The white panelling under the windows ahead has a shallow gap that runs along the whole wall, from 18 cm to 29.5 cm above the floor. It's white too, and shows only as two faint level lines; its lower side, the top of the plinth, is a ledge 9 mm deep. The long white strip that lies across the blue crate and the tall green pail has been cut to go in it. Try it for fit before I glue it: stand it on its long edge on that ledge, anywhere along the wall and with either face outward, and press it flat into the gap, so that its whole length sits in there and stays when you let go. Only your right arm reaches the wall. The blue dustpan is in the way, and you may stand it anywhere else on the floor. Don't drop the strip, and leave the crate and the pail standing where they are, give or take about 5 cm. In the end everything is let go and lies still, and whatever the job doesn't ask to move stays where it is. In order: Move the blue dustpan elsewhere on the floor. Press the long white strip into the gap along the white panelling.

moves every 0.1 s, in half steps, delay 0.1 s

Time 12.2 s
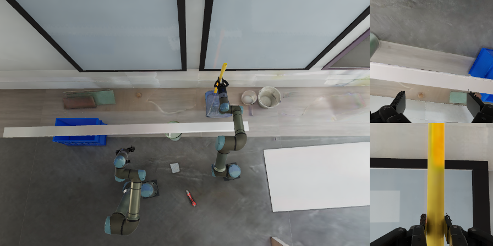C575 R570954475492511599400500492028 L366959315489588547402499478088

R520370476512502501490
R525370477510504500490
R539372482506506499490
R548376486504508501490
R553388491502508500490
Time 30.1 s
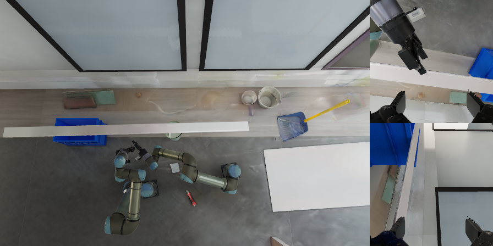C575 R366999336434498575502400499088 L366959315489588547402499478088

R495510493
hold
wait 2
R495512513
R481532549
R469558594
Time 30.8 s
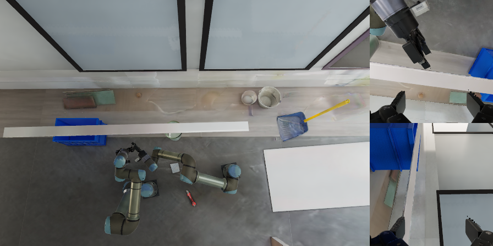C575 R364999335433498574502400500088 L366959315489588547402499478088

R468578628
R479586635
R490578621
R499554582
R502526539
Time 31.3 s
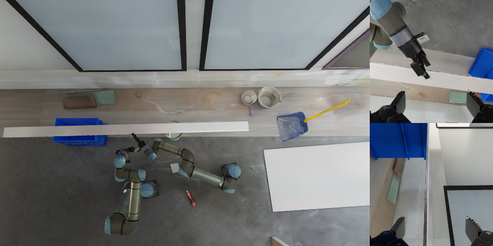C575 R359999360433498574502400500088 L366959315489588547402499478088

R502508511
hold
hold
hold
R500500500500500500460
R500500500500500500460
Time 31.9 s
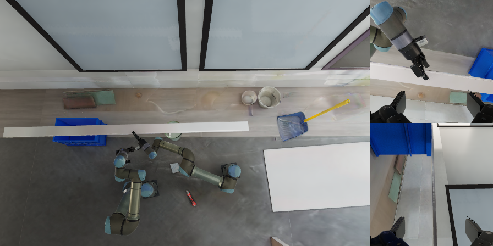C575 R359999363433498574502400500087 L366959315489588547402499478088

R500500500500500500460
R500500500500500500460
R500500500500500500460
R500500500500500500460
R500500500500500500467
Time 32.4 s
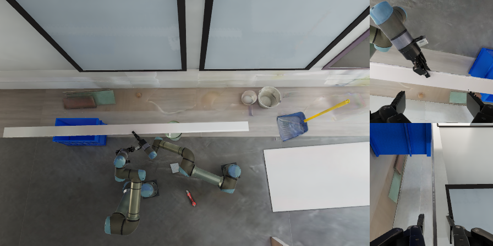C575 R359999363433498574502400500026 L366959315489588547402499478088

R500500500500500500483
R500500500500500500493
R500500500500500500495
R500500500500500500495
R500500500500500500495
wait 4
R504494499
R507488497
R518486492
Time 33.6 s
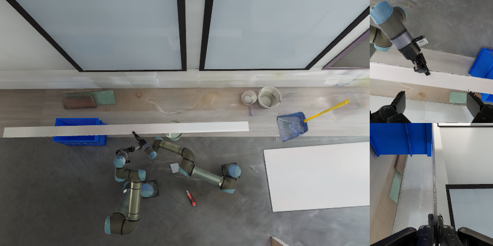C575 R360999363433499574502400500006 L366959315489588547402499478088

R525484489
R521486490
R519486490
R521486488
R519488488
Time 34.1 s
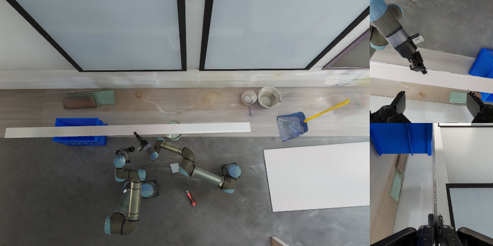C575 R364999361433499574501400500006 L366959315489588547402499478088

R519486488
R521488486
R521488488
R519488488
R521488488
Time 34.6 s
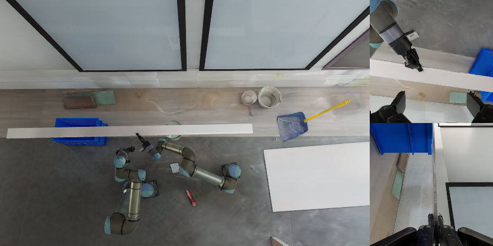C575 R369999359433499575501400500006 L366959315489588547402499478088

R519488488
R519488488
R517488487
R519488488
R517488489
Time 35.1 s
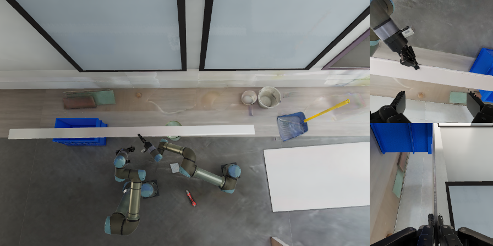C575 R374999357433499575501400500006 L366959315489588547402499478088

R516488491
R516488491
R514488491
R508488493
R508488493
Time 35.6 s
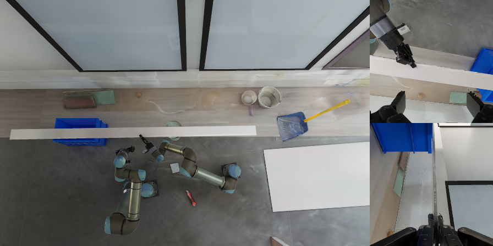C575 R377999355433499575501400500006 L366959315489588547402499478088

R508488493
R510490492
R508490493
R508490493
R508490493
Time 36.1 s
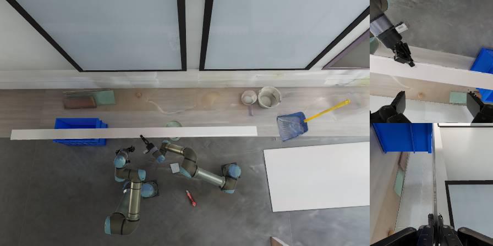C575 R379999354433499575501400500006 L366959315489588547402499478088

R506490493
R503490495
R503490497
R503490497
R505492497
